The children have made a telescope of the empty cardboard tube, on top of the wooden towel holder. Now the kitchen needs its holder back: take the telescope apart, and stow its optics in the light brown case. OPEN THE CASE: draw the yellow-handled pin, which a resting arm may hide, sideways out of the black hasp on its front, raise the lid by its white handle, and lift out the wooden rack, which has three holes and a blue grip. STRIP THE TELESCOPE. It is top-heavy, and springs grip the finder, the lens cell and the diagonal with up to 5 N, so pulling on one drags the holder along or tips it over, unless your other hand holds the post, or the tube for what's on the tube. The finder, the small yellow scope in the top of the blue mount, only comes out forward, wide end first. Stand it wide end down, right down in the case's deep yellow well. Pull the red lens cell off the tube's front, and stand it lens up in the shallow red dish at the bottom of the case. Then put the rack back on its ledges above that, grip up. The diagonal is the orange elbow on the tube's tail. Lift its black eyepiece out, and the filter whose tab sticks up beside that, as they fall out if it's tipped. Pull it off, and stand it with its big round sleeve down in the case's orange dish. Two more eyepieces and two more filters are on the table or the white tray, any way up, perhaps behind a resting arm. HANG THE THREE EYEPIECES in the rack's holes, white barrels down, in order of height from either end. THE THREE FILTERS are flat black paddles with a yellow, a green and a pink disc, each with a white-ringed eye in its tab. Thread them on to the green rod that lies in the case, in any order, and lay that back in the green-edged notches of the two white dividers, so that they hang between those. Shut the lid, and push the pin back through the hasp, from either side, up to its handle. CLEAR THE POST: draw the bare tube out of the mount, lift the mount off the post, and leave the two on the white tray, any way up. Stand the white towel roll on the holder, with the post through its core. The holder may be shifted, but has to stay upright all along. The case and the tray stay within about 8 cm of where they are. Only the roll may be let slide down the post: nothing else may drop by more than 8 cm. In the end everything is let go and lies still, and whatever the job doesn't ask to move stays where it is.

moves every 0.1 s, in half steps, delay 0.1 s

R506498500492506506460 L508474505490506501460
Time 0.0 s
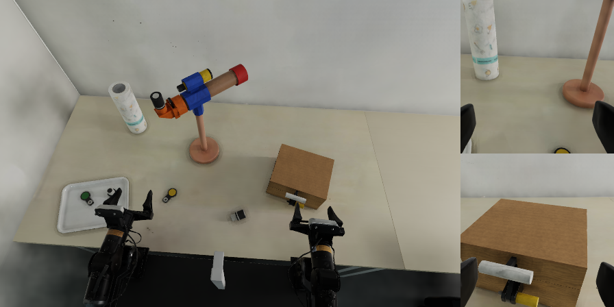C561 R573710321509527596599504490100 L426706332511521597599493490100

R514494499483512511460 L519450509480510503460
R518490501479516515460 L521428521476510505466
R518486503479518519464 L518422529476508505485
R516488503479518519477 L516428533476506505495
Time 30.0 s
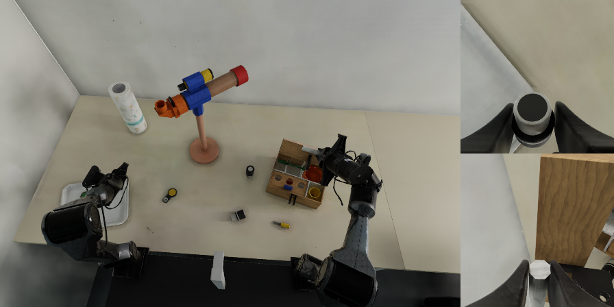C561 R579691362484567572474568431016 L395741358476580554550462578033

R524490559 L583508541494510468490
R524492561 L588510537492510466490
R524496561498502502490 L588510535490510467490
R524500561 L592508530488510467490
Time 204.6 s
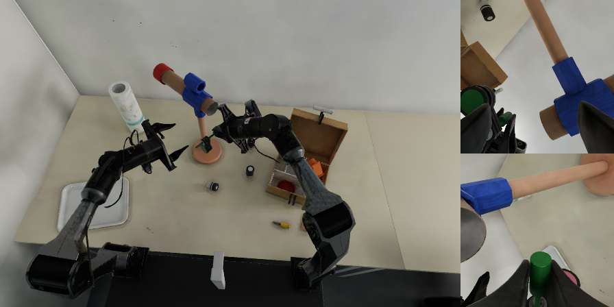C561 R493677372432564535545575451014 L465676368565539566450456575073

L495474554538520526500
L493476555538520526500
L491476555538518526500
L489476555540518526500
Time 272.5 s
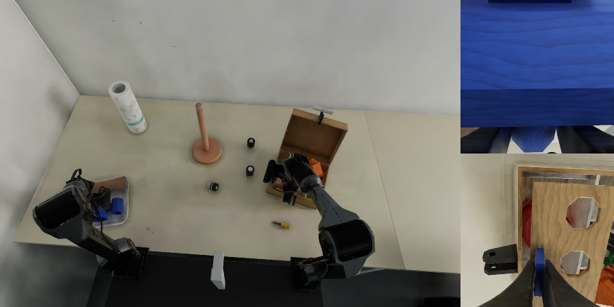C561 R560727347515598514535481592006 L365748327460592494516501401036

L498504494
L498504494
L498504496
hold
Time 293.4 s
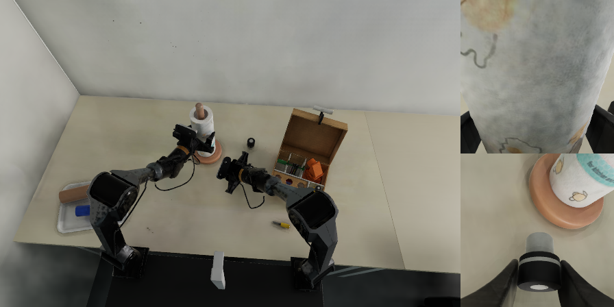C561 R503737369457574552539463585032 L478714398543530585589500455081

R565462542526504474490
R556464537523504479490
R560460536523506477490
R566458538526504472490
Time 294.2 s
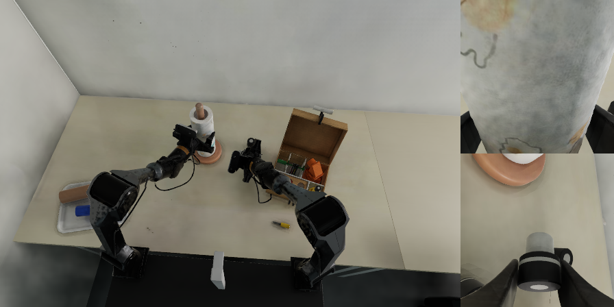C561 R521728380479569569525436572032 L478714398543530585589500455081

R575466517514508469490
R581466513512508465490
R575470509510508469490
R580470505506510470490
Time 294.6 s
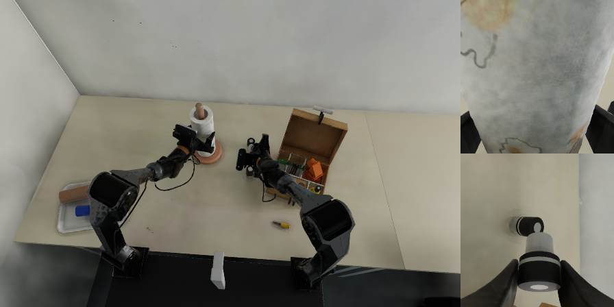C561 R531722383492566575515426566032 L478714398543530585589500455081

R586468501504510466490
R576472497502510470490
R582476491500510466490
R585476485496510464490
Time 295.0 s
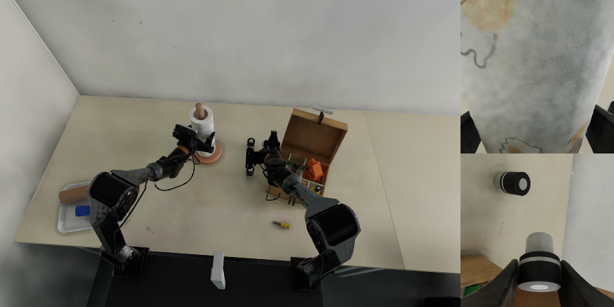C561 R543718384506564577504423564032 L478714398543530585589500455081

R573482483494508470490
R576488471486508469490
R580494463480508467490
R564498468482506473490
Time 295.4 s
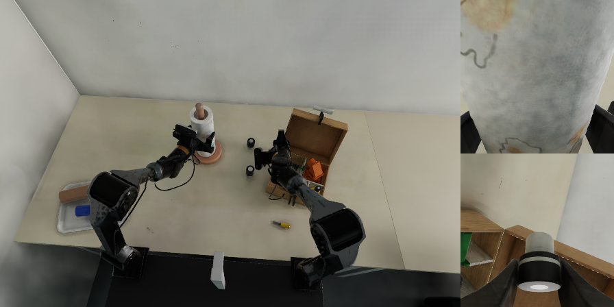C561 R554715382520564574492426567032 L478714398543530585589500455081

R560504458476504475490
R557510446470504476490
R552518433461498478490
R545524425455496481490
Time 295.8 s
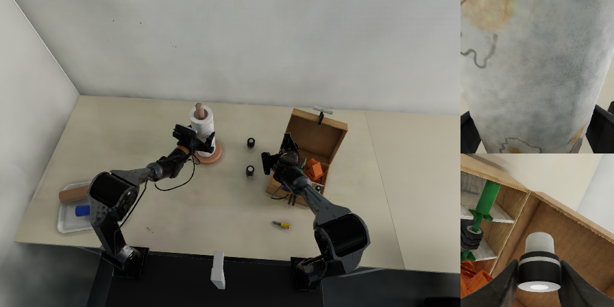C561 R563715375531570565482437576032 L478714398543530585589500455081

R531530424453490487490
R519532425451486491490
R512532431452482495490
R508532435454480497490
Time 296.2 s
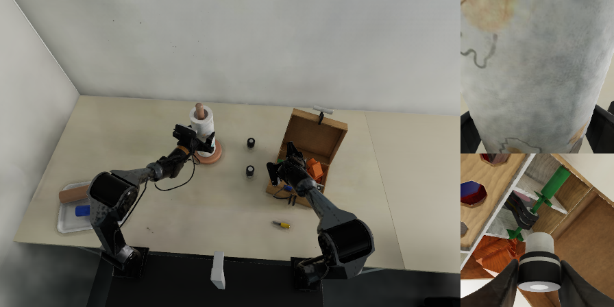C561 R567719364534582547473461588032 L478714398543530585589500455081

R513526447456478495490
R517522455458476495490
R524518468461478492490
R525518476467482492490
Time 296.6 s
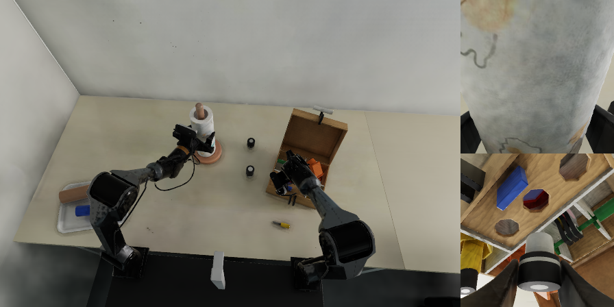C561 R569723356532590530460484590032 L478714398543530585589500455081

R523516483473486492490
R517512489482490493490
R513512491486494497490
R510516493490496499490
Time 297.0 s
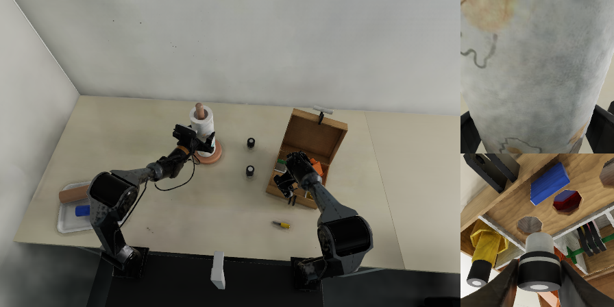C561 R572726353534592521452498588032 L478714398543530585589500455081

R510518493490498499490
R508520494492498498490
R508520494492498498490
R506516496494498500490
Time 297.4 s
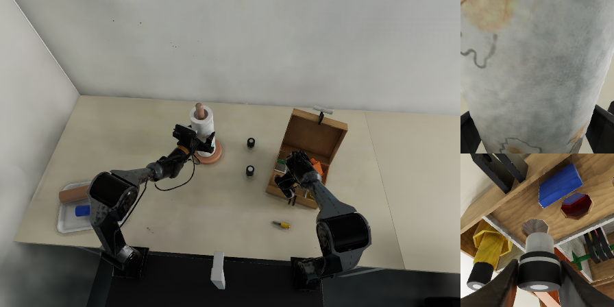C561 R573727353534592518451502587032 L478714398543530585589500455081

R506512496
R504508496
R504508496
R502508496
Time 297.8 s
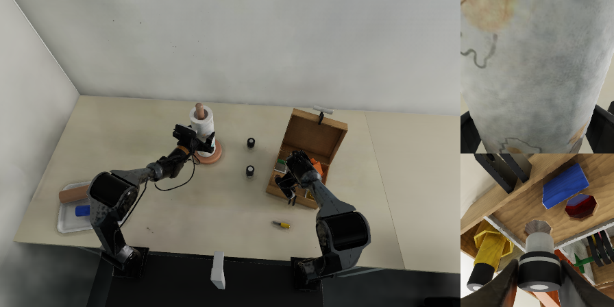C561 R574728353534592517450503587032 L478714398543530585589500455081

R502508496
R502508496
R502506496
hold
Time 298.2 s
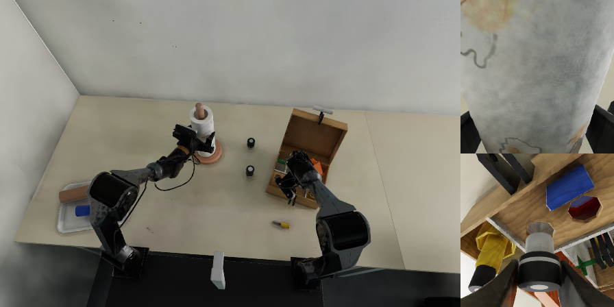C561 R574729352534593516450504587032 L478714398543530585589500455081

hold
hold
hold
R498508500 L500500500502500500519
R496518498500500502490 L500500500502500500519
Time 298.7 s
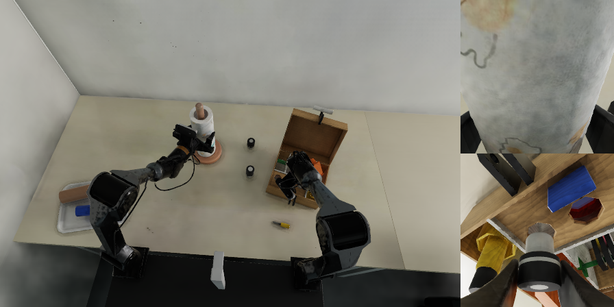C561 R574729352534593515450504587032 L478714398543530585589500455082

R498514498 L500500500502500500516
R498508500
L489494477
L475488451
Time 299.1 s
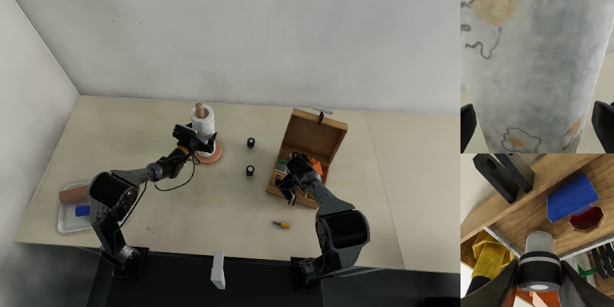C561 R574731352533593516449503586032 L478714398543529585589500455099

R504500504 L468478434
R508500507 L468470436
R508500507 L475472447
R506500508 L477476457
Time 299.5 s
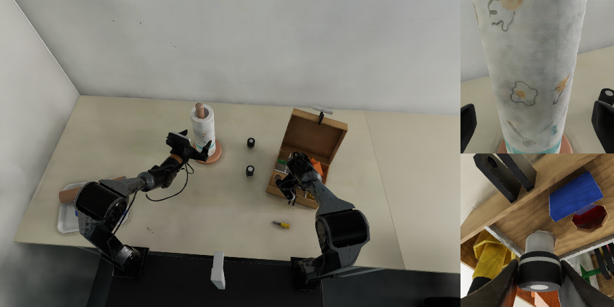C561 R575732352533593515450504587032 L473712388543530585589500455099

R502500508 L482480465
R500500506 L484482471
R500498506 L486484475
R500498506 L491488485
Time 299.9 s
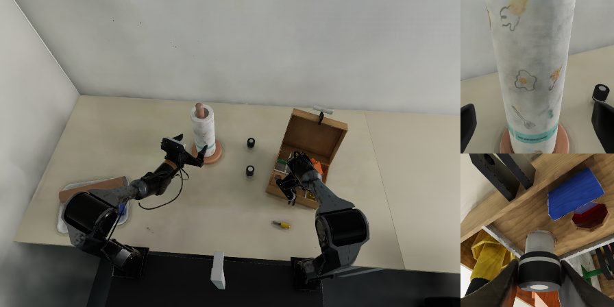C561 R575732352533593515450504587032 L470709382543530585589500455099

R500500504 L496492492
R500504504 L498494498
R498504502508500494490 L498494498
R496504500513500487490 L498494498
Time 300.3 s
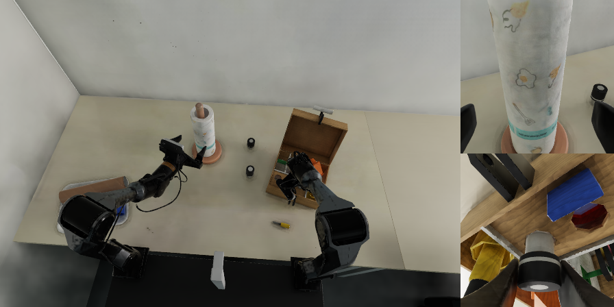C561 R575733352533593515450503587032 L469709380543529585589500455099

R494504496519502479490 L498496500
R490500499522500475490
R492496500523500477490
R494494500519500481490
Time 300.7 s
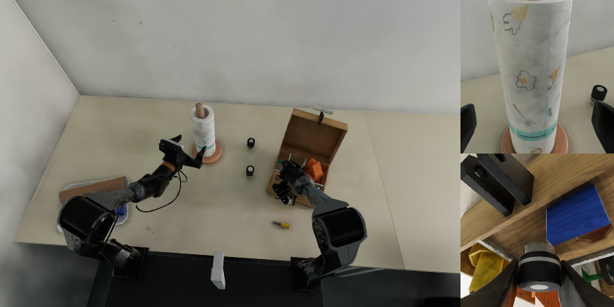C561 R574735351543587523451502587032 L469708380543529585589500455099

R496492500513500489490
R498492500508500494490
R500494502
R500492502
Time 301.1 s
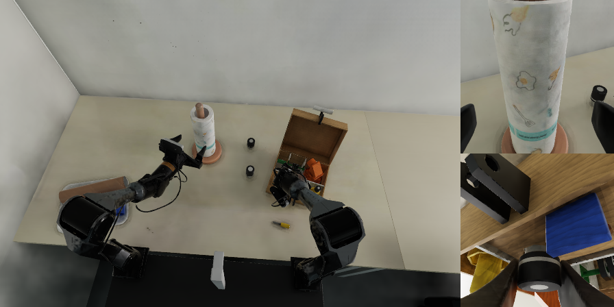C561 R573735351548583528451499587032 L469708380543529586589500455099

R500492502
R500494500
R500494500
R500494500
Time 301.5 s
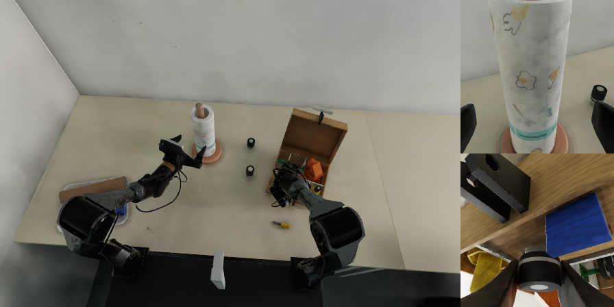C561 R573735351549583528451499587032 L469708380543529585589500455099

R500496500
hold
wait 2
R500510500
R500520500
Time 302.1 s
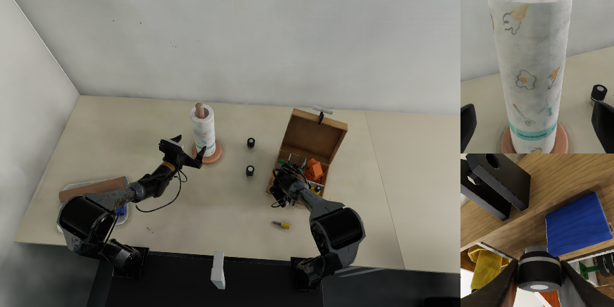C561 R573734351549582529451499587032 L469708380543529585589500455099

R498518500
R498516500
R498512500498500502514
R498510500498500502509
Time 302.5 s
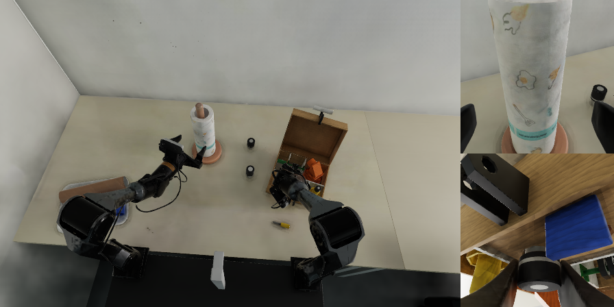C561 R574735351549582529451498587033 L469708380543529585589500455099

R498510500498500502507
R500510500
R500508500
R500506500
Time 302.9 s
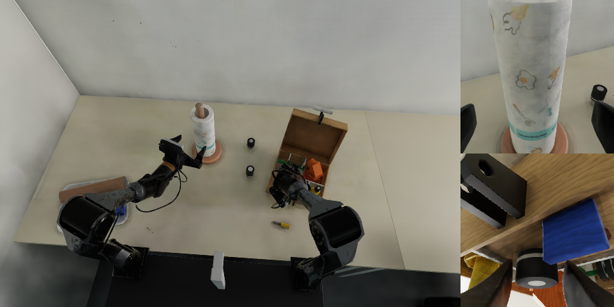C561 R573736352548582530451498587041 L469708380543529585589500455099

R487464489
R473422480
R456418507498496500500
R448436535498490500500
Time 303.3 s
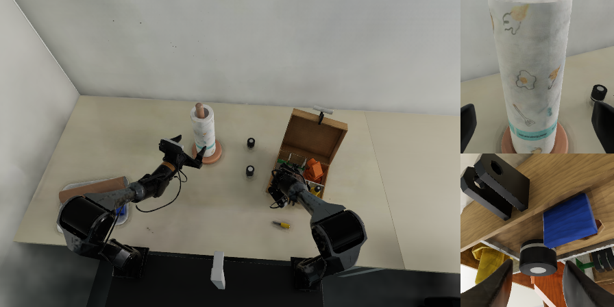C561 R571730351548583529451498587041 L469708380543529585589500455099

R455460543500488500500
R457484551498488498510
R456498559498488498510
R454504565498486498505
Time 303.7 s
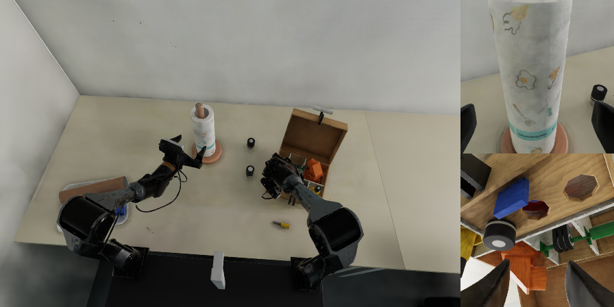C561 R563724359546583532445498584048 L469708380543529585589500455099

R450504567498484498500
R446506569500484500500
R444506568500484500500
R440506566500482500500
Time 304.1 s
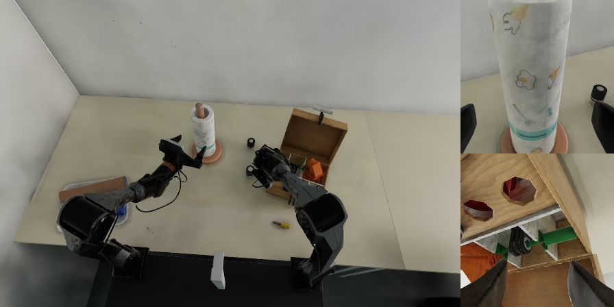C561 R555726370544582535439499579050 L469708380543529585589500455099

R438506566500482500500
R438506566500482500500
R436508562500482500500
R436510560500482500500
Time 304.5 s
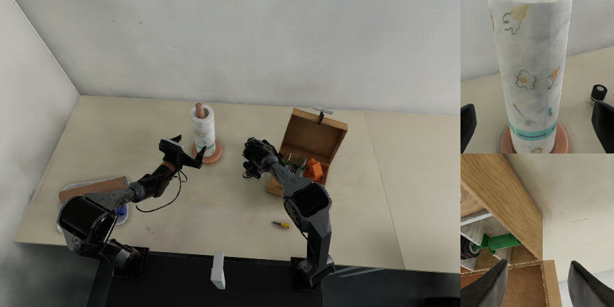C561 R546729381541582539432499573050 L469708380543529585589500455099

R435508556500482500500
R437510552500482500500
R443510544500484498500
R452508535500486498500
